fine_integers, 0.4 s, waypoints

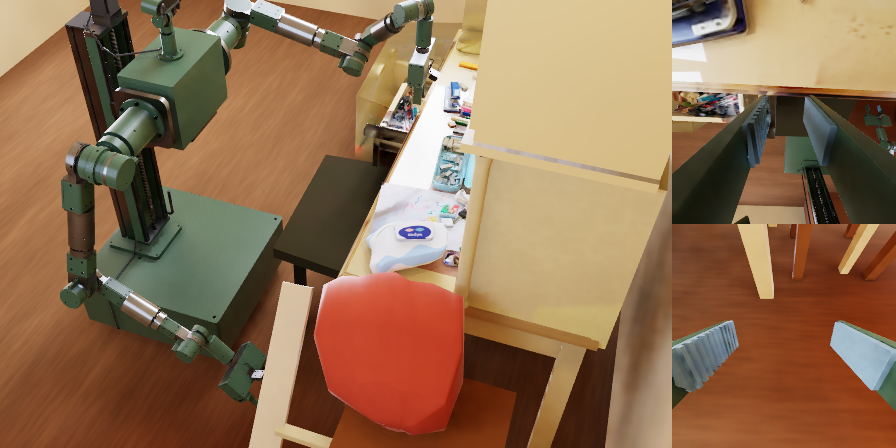R 495 -401 -557, 71 -1 -70, 0 -100 1, 86. L 688 301 69, 0 0 -100, 5 -100 0, 31. Base. Camera 1104 -1511 1308, -25 68 -69, 94 35 0
49460,-40083,-55694,28886,59,12143,8595,68815,30137,6942,-31362,-812,-49,3050,0,0,0

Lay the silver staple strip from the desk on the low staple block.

49471,-40089,-55703,28882,53,12153,8594,68825,30144,6918,-31355,-840,-24,3032,1776,-884,0
